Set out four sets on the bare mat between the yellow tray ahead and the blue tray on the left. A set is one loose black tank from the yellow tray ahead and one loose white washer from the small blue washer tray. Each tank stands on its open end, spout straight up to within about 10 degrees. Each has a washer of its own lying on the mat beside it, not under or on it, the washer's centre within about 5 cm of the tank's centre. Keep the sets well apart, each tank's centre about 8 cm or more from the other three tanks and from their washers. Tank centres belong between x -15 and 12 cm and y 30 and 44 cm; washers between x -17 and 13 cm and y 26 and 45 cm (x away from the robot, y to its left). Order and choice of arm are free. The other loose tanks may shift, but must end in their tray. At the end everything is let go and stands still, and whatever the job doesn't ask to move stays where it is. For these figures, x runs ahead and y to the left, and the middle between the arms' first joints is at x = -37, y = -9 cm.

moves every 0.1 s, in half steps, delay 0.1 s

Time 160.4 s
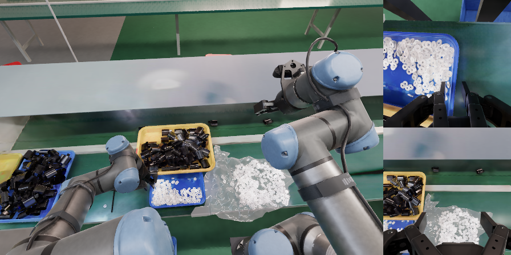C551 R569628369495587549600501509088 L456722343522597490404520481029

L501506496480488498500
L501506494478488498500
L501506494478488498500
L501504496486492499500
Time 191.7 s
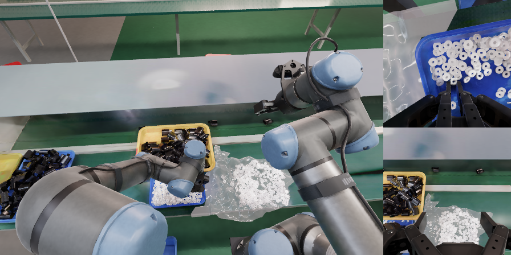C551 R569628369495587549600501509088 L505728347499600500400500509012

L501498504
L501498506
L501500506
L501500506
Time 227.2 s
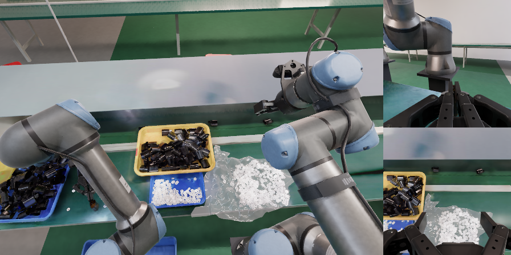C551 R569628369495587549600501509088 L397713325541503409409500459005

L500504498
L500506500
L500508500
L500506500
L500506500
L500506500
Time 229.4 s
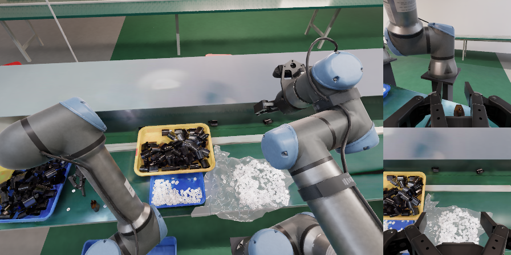C551 R569628369495587549600501509088 L400700328539517409408499460039

L530468526540502522500
L530468526540504522500
L531468527539504520500
L530468526539504520500
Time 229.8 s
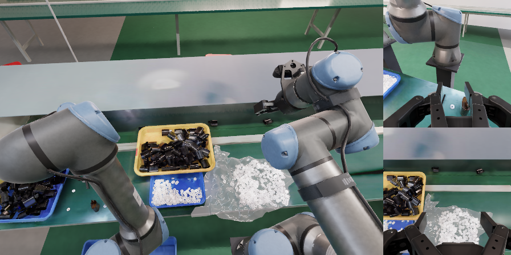C551 R569628369495587549600501509088 L406695333533544417408496461039

L530468526541502520500
L529468528540502522500
L531468529540502522500
L531466529540502522500
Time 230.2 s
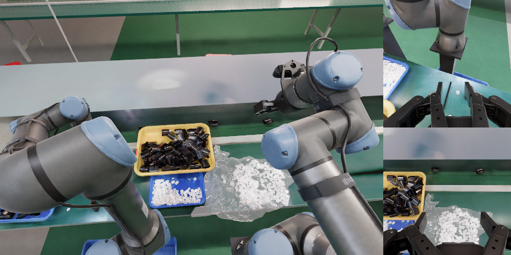C551 R569628369495587549600501509088 L411689338524567430408493461039

L530466526540502522500
L519478518526502513500
L509492508511502506500
hold
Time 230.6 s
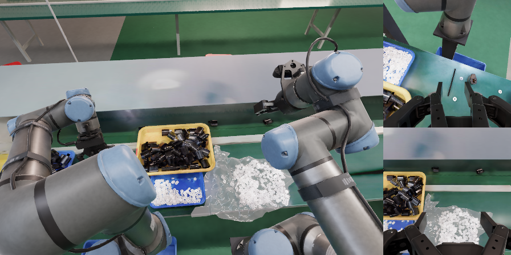C551 R569628369495587549600501509088 L415684342515582445408491461039

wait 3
L502502511502500502500
L512514545506502511500
L528530595514504521500
L555546643522508531500
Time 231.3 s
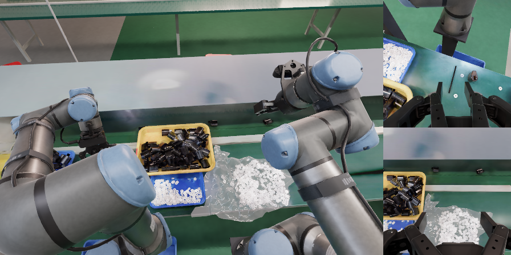C551 R569628369495587549600501509088 L416686347511584447408488462039

L589554679532508533500
L634560700538508534500
L678562704545506529500
L720562690551506522500
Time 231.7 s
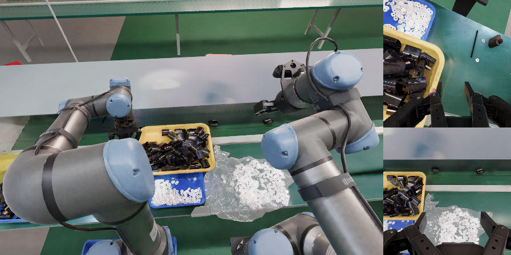C551 R569628369495587549600501509088 L434696378491593465410477462039

L745558662553506512500
L753552625548504505500
L738544587539502497500
L696534553531502496500
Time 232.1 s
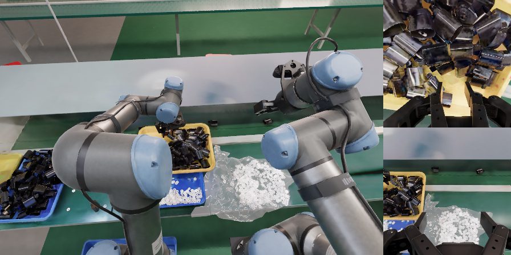C551 R569628369495587549600501509088 L477706406482598496411482458039

L627520527519502496500
L557510509509502498500
L513502505
hold
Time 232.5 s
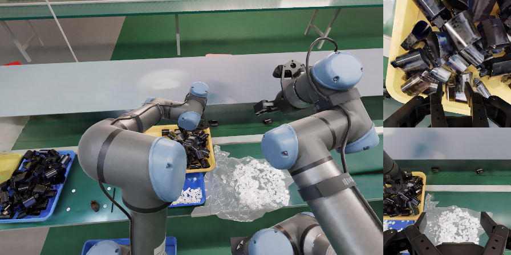C551 R569628369495587549600501509088 L498709411484598507410489458039

hold
hold
hold
L500506500498500500470
L500510498496500497470
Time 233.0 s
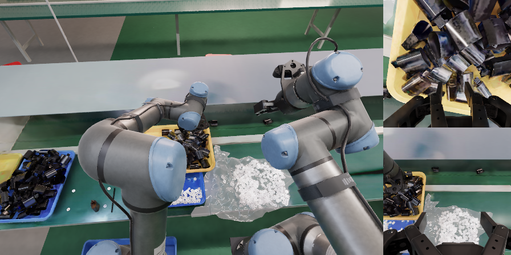C551 R569628369495587549600501509088 L498709411485599508410489458039

L500510498496500497471
L500510500496500497486
L500510500
L500508500
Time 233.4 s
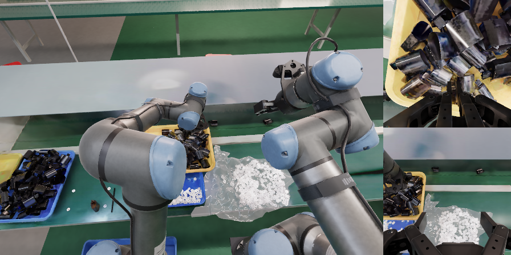C551 R569628369495587549600501509088 L498711411486599506410490458009

L500506500
L500508500
L500508500
L500508498
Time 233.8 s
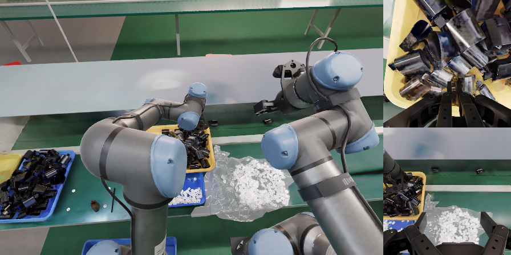C551 R569628369495587549600501509088 L498712411486599505410490458009

L500508498
L500508498
L500506500
L500506500
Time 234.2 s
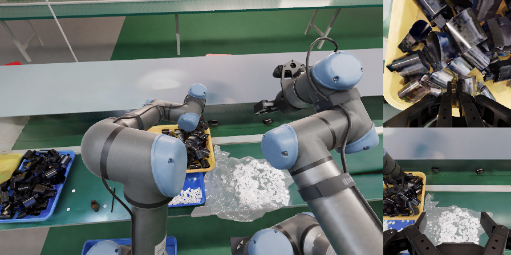C551 R569628369495587549600501509088 L498713411486599505410490458009

L500506500
L500506498
L500506498
L500508498
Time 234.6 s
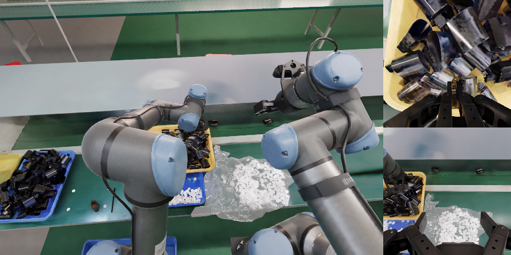C551 R569628369495587549600501509088 L498714411486599505410490458009

L500508500
L498508500
L498506500
L500504498
